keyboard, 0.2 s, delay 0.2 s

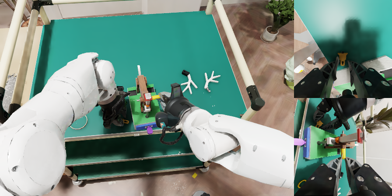R 43 623 373, -42 53 74, -10 -83 54, 12. L -74 727 345, 26 97 -5, 22 -1 97, 26. Camera 746, 1 86 51, 100 -1 0

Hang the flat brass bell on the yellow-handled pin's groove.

R> x12 L> d1 r1 x26
